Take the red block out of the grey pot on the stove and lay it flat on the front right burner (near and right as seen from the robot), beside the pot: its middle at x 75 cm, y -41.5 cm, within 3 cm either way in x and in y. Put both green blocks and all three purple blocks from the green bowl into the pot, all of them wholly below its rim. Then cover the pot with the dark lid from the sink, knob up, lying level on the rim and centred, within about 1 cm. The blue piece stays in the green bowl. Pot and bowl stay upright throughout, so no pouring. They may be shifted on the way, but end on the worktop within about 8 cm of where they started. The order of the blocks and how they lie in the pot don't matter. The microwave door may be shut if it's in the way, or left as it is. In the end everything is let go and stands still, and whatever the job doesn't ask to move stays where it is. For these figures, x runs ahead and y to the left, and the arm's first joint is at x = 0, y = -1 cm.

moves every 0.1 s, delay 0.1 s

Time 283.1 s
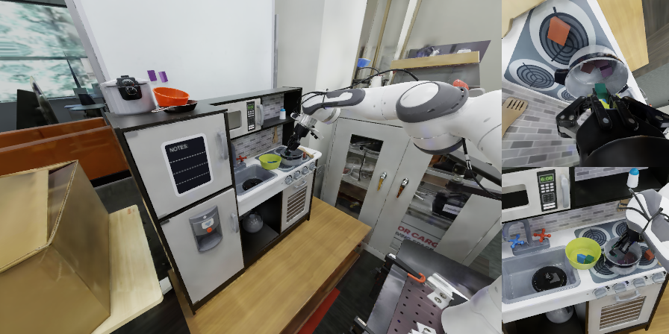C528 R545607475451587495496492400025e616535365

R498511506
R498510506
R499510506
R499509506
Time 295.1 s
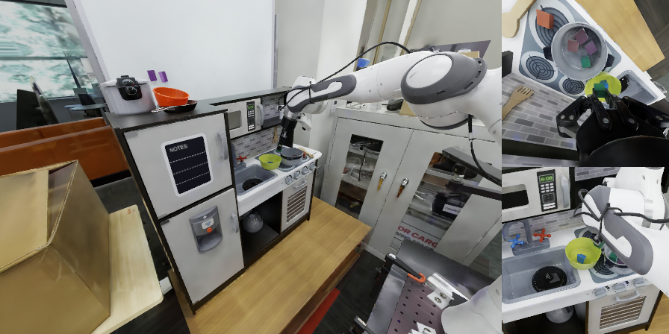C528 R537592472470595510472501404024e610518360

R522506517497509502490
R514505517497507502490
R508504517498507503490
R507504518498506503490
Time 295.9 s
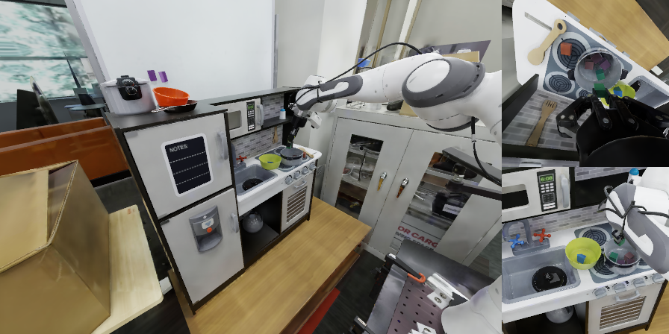C528 R549594480471595513461501408024e613520361

R501504511498504503490
R501504510497504503490
R501504510497503503490
R499504508498502502490
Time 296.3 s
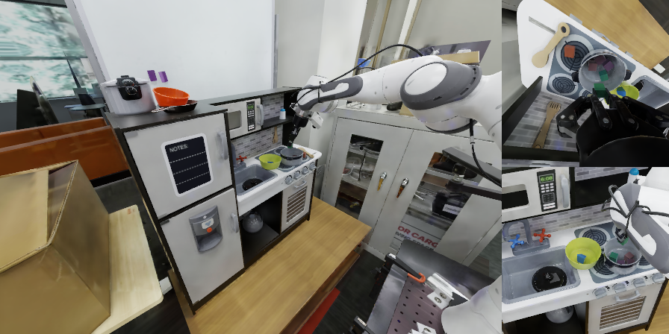C528 R551594482471595514459500409024e613522361

R496503506498502502490
R494503504
R494503504
R494503503
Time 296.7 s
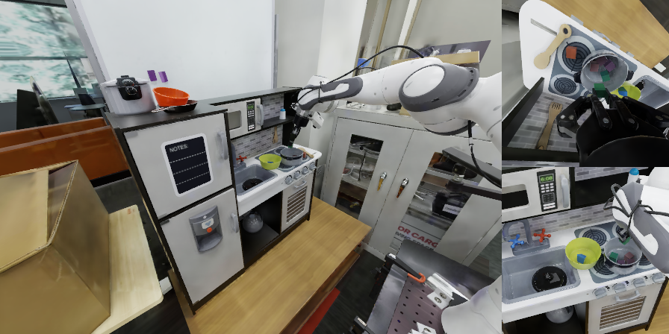C528 R551594483470594514458500409024e613523362

R495503503498501502490
R496502505
R499498507
R502494507
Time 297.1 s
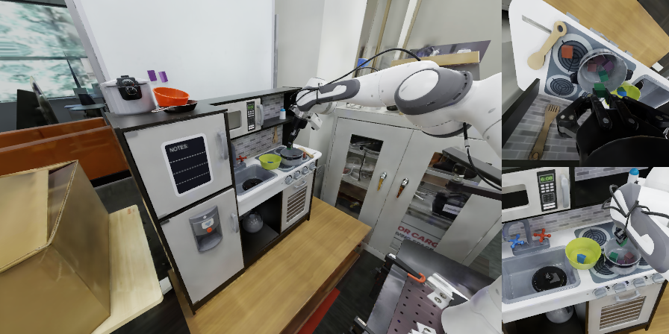C528 R549596482470595512458498410024e611525362

R503493506
R503494503
R501497501
hold
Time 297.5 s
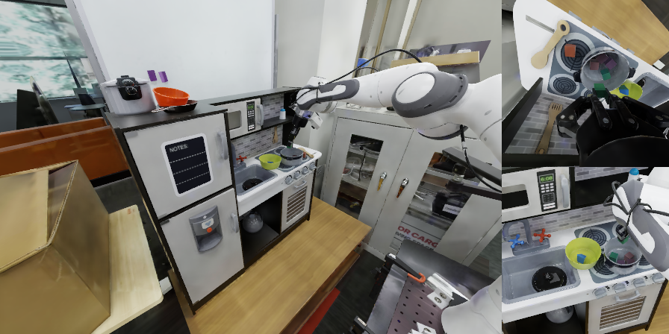C528 R550595484469594513456498410024e611526363

R500501498
R500501498
R500501498
R500501498
R500501498
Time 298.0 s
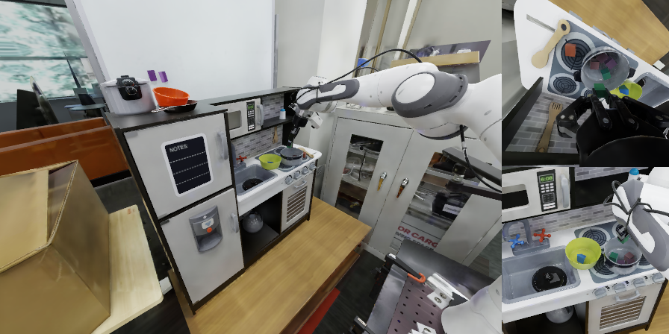C528 R550595484469594513457498410024e611526363

hold
hold
hold
hold
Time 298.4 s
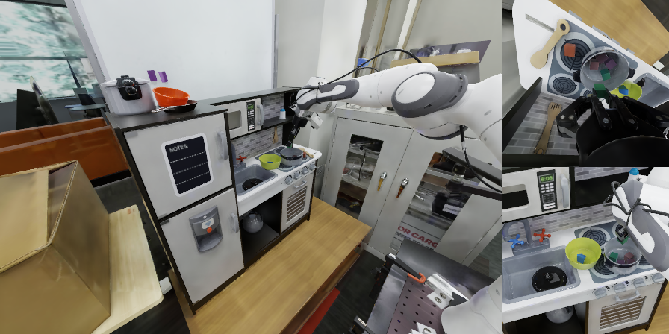C528 R550595484469594513457498410024e611526363

hold
R501499500
R501499501
R503510501498502500490
R503520501497503500490
R503527500496504500490
R502530501497504500490
R499527502498503500490
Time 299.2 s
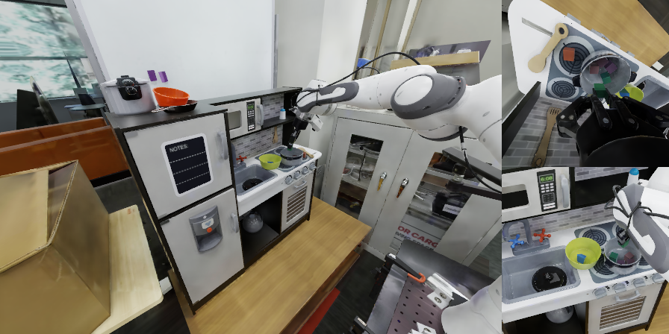C528 R551601483469595510456495410024e611528363

R498521504499503500490
R497516505
R496513506
R496511507
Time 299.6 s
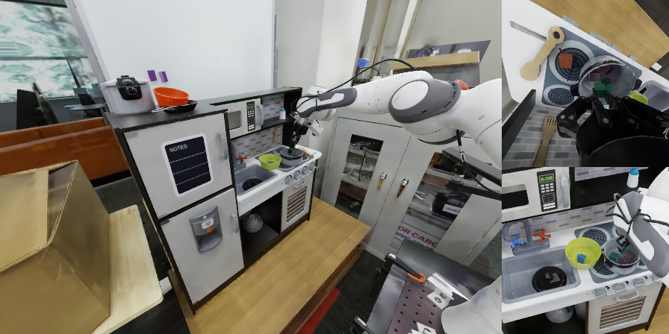C528 R552606482469595509456494410024e611530364

R496512506
R496512506
R497512505
R497509505
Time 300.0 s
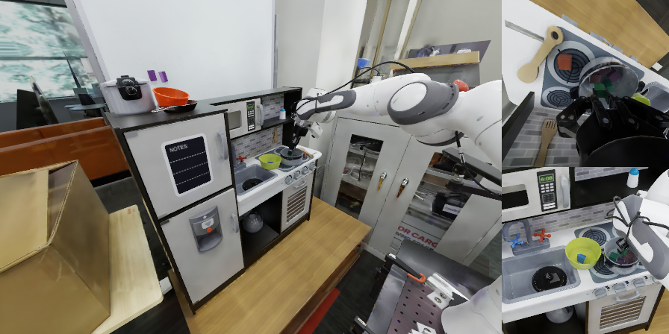C528 R552608482469595509456494411024e611531364

R497507505
R497505504
R497504504
R497504504501502500514
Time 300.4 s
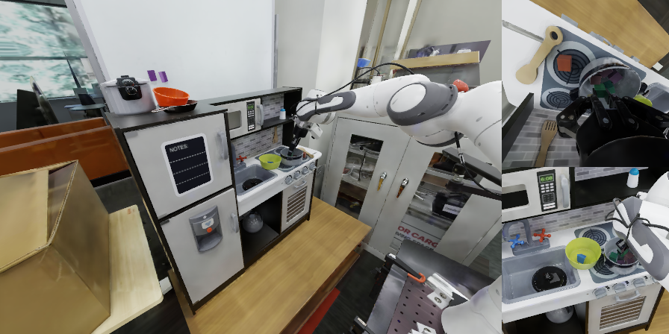C528 R552609483469595509455494411024e611532364

R497504504501502500508
R497504504501502500508
R498503503
R499502502
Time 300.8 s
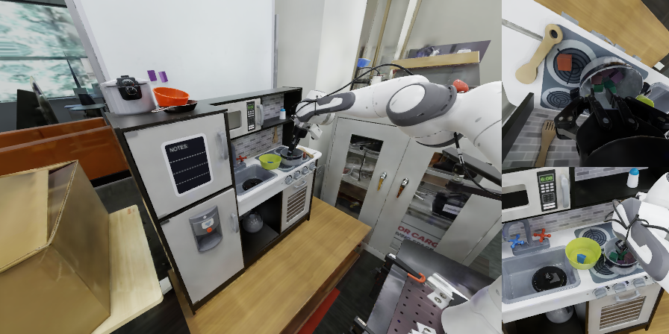C528 R551610483469594510455494411031e611532364

hold
R501499502
R501499501
hold
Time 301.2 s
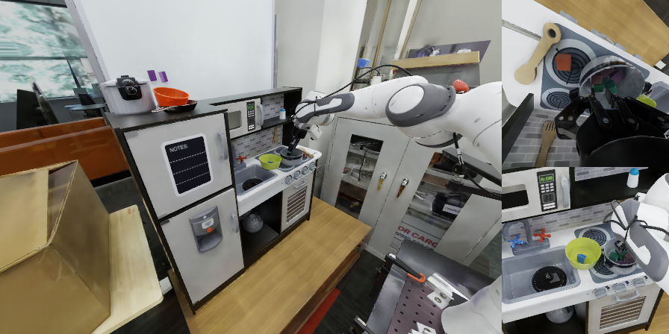C528 R551610484469594511454495412031e610532364

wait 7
R500484499
R500467497500501499500
R487456487500507499500
R474451474499513499500
R465464463499515498500
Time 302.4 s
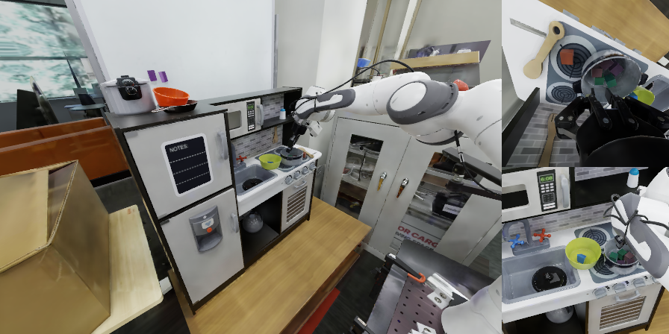C528 R548601484469594514448496415031e610527363

R462480456499514498500
R466495454499513497500
R482503462499510496500
R485505464499510496500
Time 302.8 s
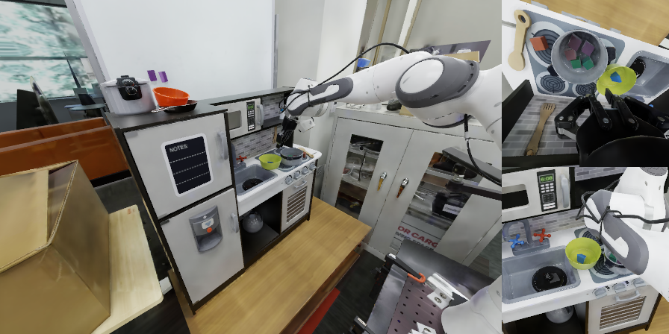C528 R533595475470594518437495422031e607517359

R484503465500511496500
R479502463500512497500
R483500467500509497500
R482500466500510497500
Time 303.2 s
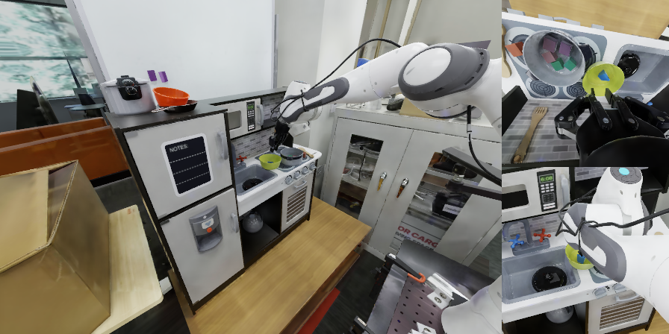C528 R524596468473594521430495429031e604512355

R481499466500511497500
R478500464501512497500
R484500469501510497500
R482500468501510497500
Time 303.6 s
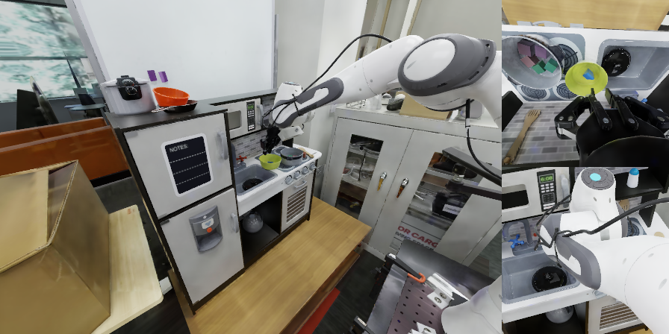C528 R516596462475594523423496436031e599508352

R482500468500511497500
R478500466500512497500
R484500471500510497500
R486511473501511497519
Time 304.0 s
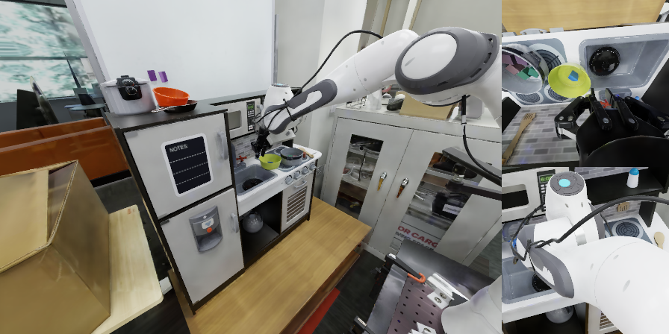C528 R507597455479594526417496445031e593506349

R482521472502511497519
R481530472501513498516
R489525478501510498508
R497525487500508499500
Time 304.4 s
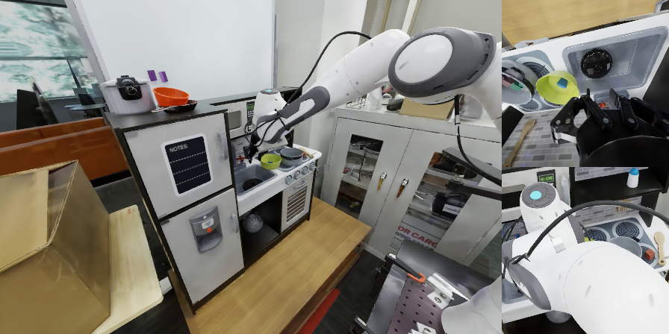C528 R499602447484594530410499456051e587506346

R504525494500507499500
R507526497500507499500
R506526497500506499500
R504523496500505499500
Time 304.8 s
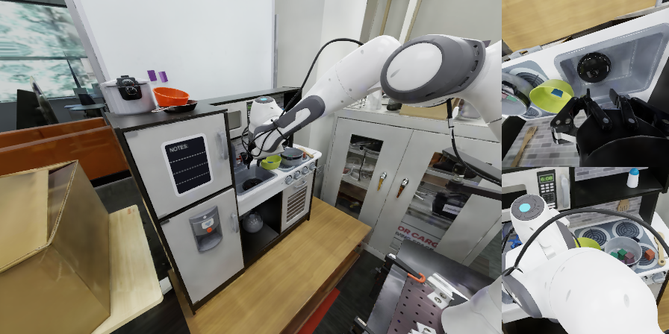C528 R498608446487594531407499462051e584507346

R503519495500504499500
R503516496500503499500
R503515496500503500500
R503514497500503500500
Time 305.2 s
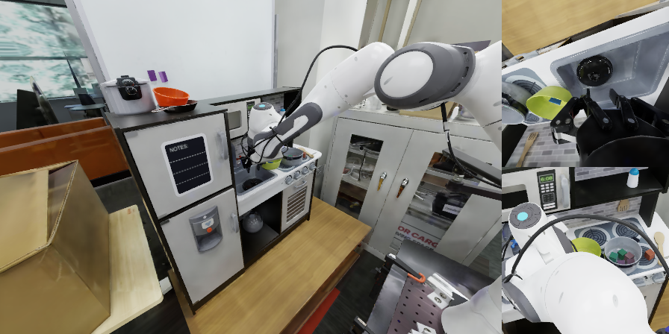C528 R498612446488594532406500465051e582509346

R504515497500503499500
R504513497
R504509497
R503506498
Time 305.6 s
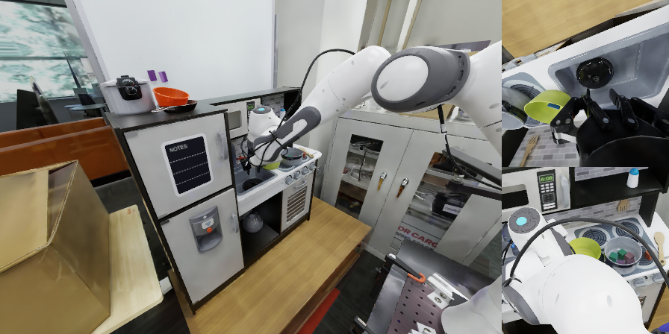C528 R498615446489594532406500467051e581510346

R504505498
R504504498
R504504498
R503504498
R502504498
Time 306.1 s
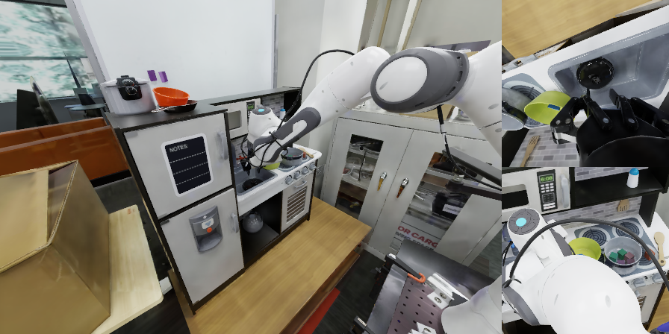C528 R498616446489594532405500468051e581510346

R502503498
R501501498
hold
hold
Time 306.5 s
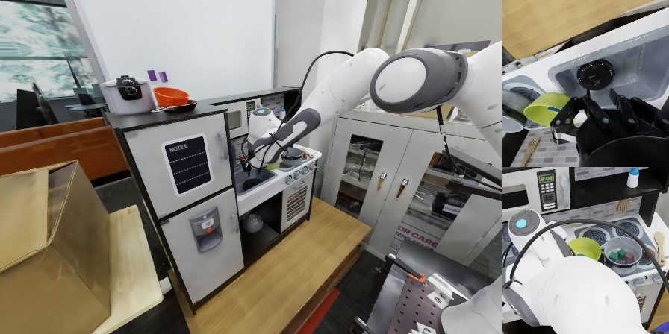C528 R499617445490594532405501468051e581510346

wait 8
R500505501
R499511503
R498517506
R497522509
R495524509
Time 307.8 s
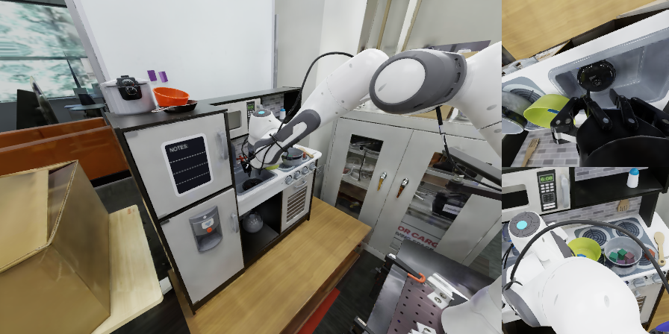C528 R499618445490594532405501468051e581511346

R494524511
R493518511
R492516510
R493514509
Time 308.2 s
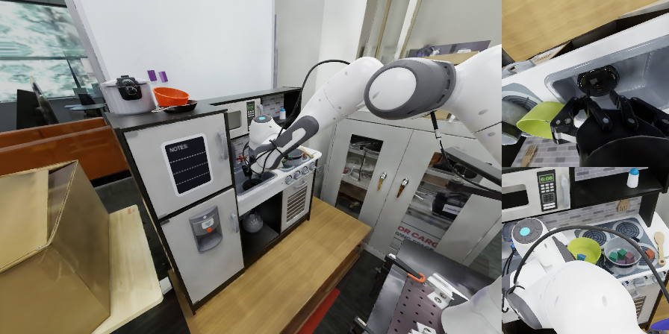C528 R500624445490594531405501468051e580514348

R493513509
R494513508
R494514508
R494515508
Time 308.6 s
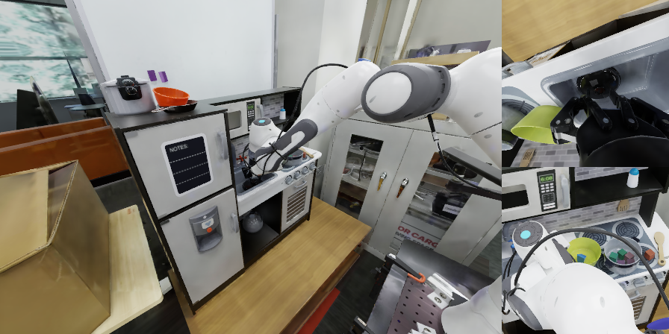C528 R499626445490594531405501468051e579516348

R494515508
R494512508
R494509508
R494506508
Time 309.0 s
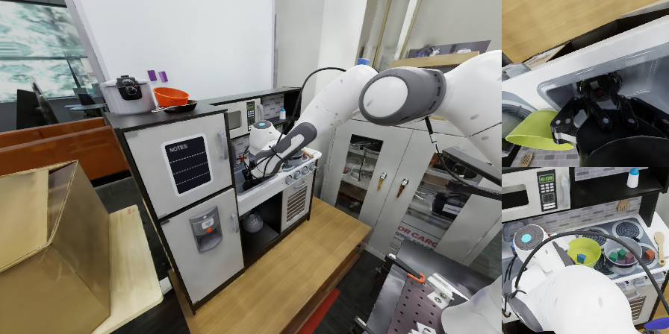C528 R499629445490594531405501467051e579517349

R494505508
R495504508
R495505507
R497504505
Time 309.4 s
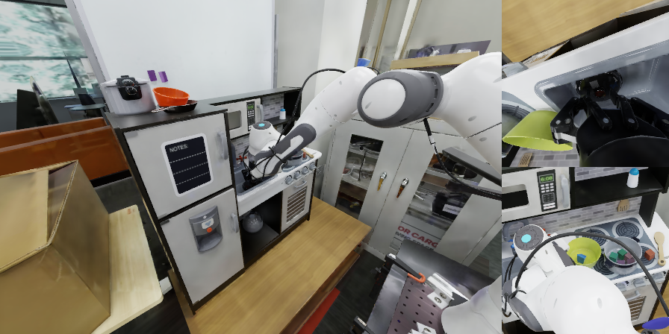C528 R499630447490594532405501468051e579518349

R498503503
hold
hold
R501498500
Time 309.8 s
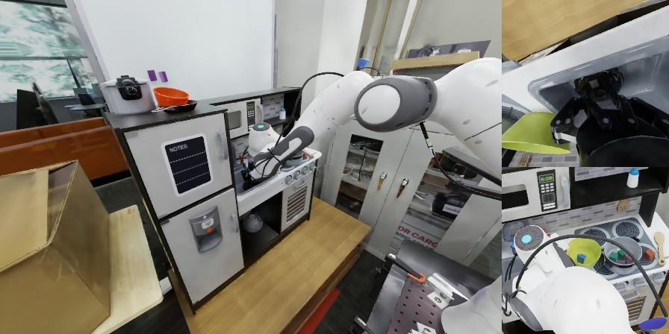C528 R498631448489594532405500468051e578520350

R502498499
R502499498
R502499498
R502499498
R502499498
R502499498
R502499498
R502499498499500500460
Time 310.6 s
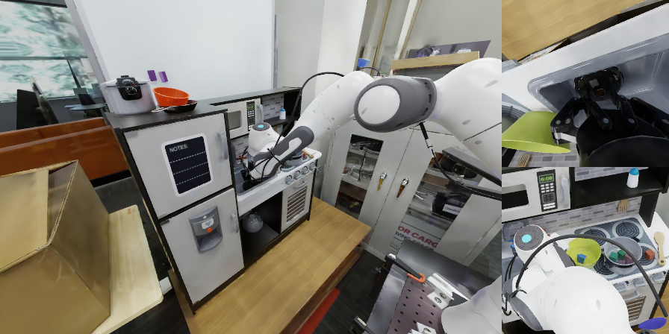C528 R498631448489594532405500468051e578520350

R502499498500500500460
R501499498500500500460
R502499498500500500461
R502501498499500500470
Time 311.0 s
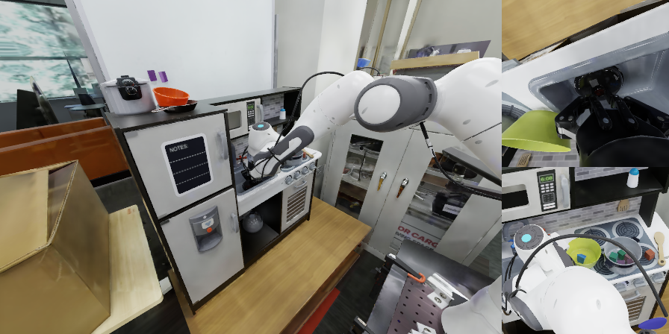C528 R498630448489594533405500468030e578520350

R502501498499500500471
R502501498499500500471
R502501498
R501501498
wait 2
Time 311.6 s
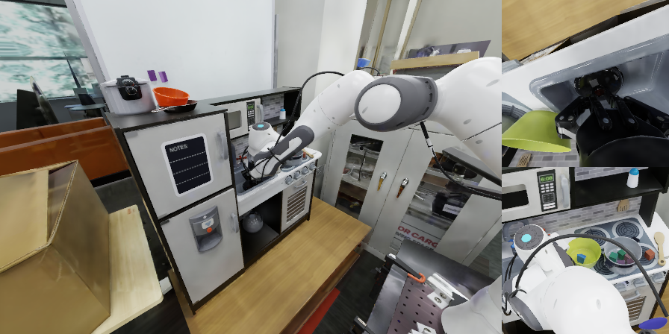C528 R498630448490594532405501468029e578520349

R499484498
R498467497
R495444495
R492426493
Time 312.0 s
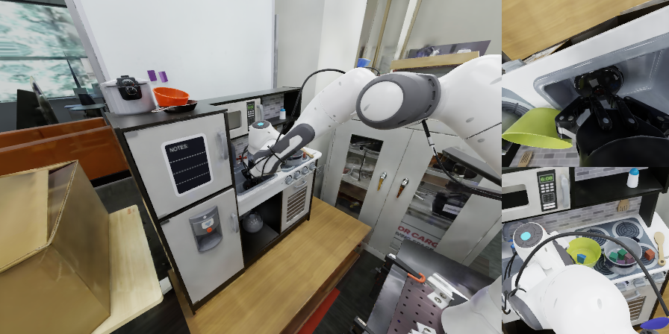C528 R498627448490594532405501468029e579518349

R492416492
R494414492
R507422500
R520431508
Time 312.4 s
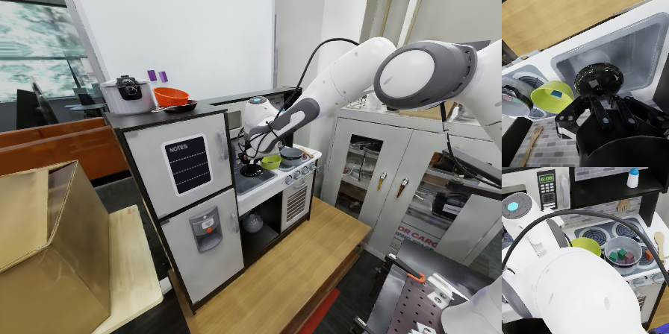C528 R496600446491594533405501469029e582506344

R532455517
R538476522
R539492524
R526499517
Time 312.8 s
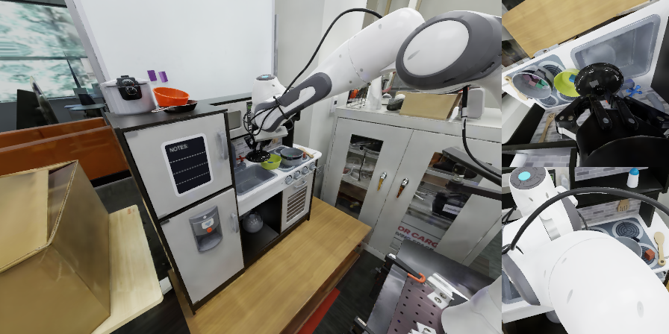C528 R509589452492594532405502470029e588500342

R524500518500498502490
R523497519501498503490
R527496523501497503490
R521495520501497504490
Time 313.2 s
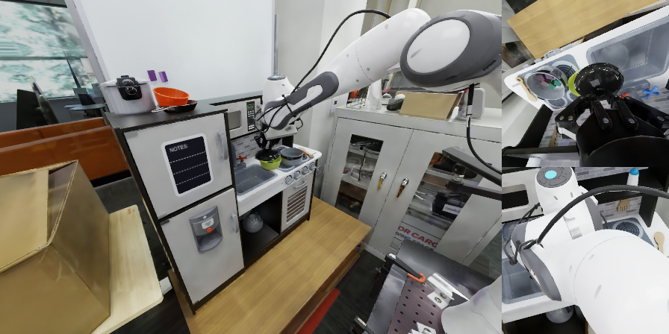C528 R519590457493595531405503470029e592499343

R523494522501497504490
R524494524502497504490
R528495526502498504490
R521495522502498504490
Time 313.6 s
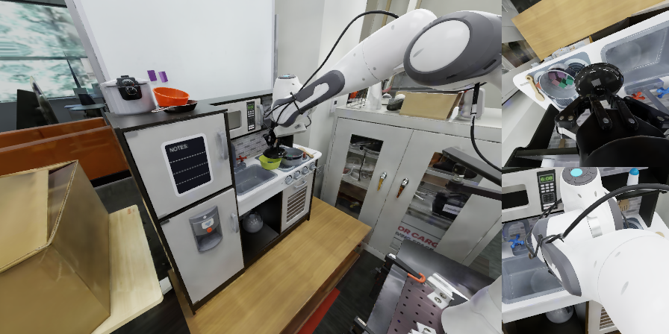C528 R530591463493595531405503470029e596499345

R522495523502498504490
R523496525502497504490
R525496527502497504490
R520496525502497504490
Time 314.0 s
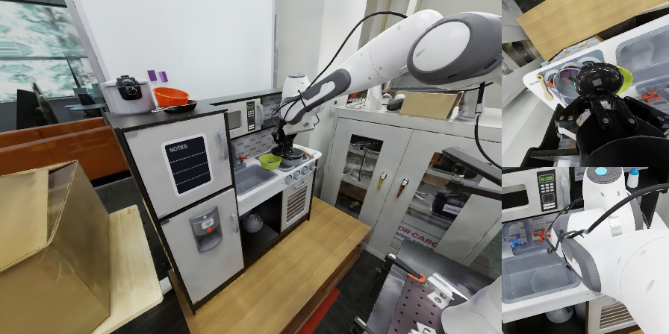C528 R539591467493595530405503470029e599499346

R517496525502498504490
R511496524503498504490
R508496524503498504490
R505497523503497504490
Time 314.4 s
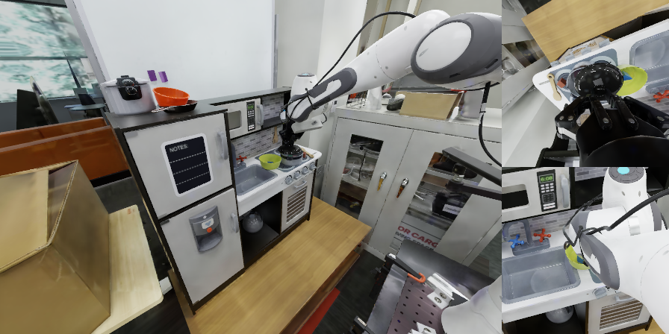C528 R548591471493595530405503470029e603499347

R502497523503497504490
R500497522503498504490
R498497522503498504490
R497498522503498504490
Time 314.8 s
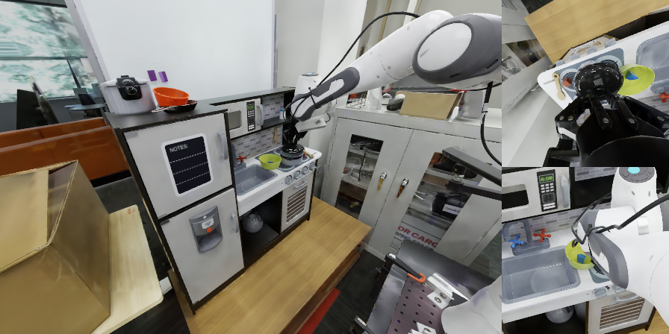C528 R552590473493595530405503470029e604500348

R497498521503498504490
R498498521502498504490
R497498520502498504490
R494497519502498504490
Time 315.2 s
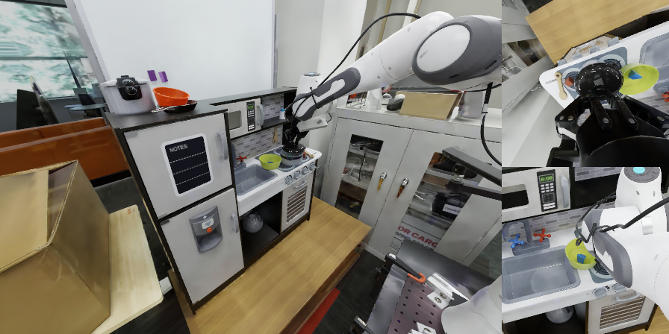C528 R555590474493595530405503470029e605500348

R492498517502498504490
R491498515502498504490
R491498515502498504490
R491497515502498504490
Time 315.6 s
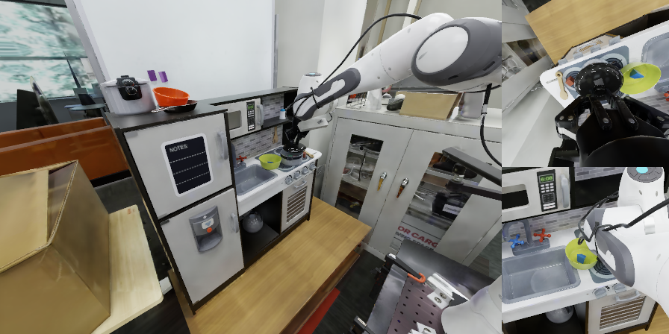C528 R555591475493595530405502470029e605501349

R493497514502498503490
R495497512502499502490
R497497509
R498497505
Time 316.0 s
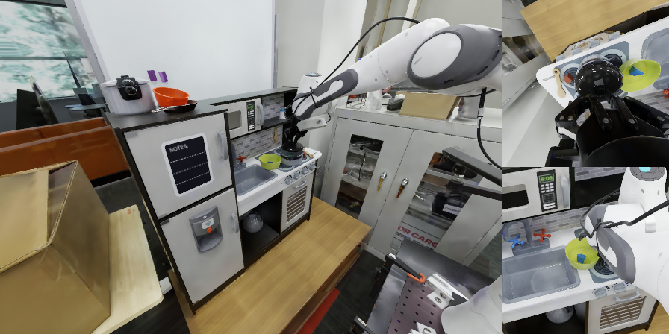C528 R553590478490595531405500468029e605503350

R498498502
hold
R500499498
R500500498
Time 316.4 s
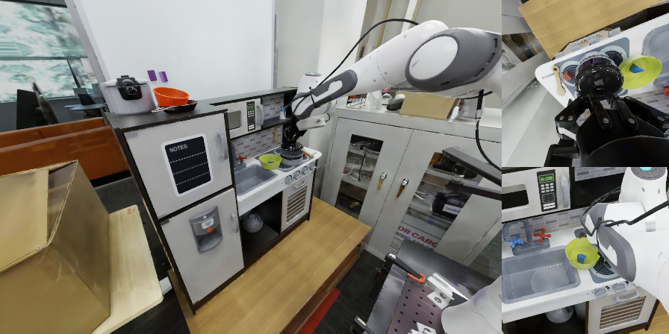C528 R553590479489594532405500468029e605504351

R501500498
R501500498
R501500498
R501500498
R501500498
R501500498
R500506498
R500511499
R500514499
R501513501
R501513502
R501512502
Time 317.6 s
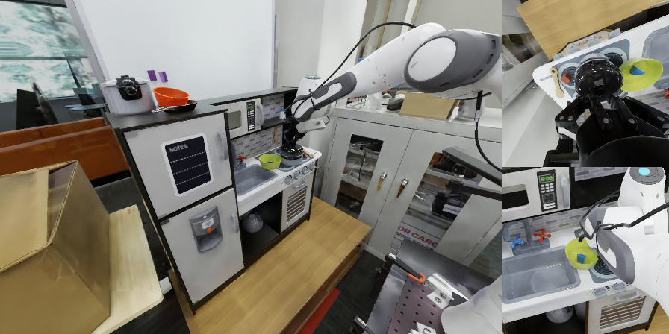C528 R552593478489594531405499468029e605505352

R501511502
R501510502
R502510502
R502507502
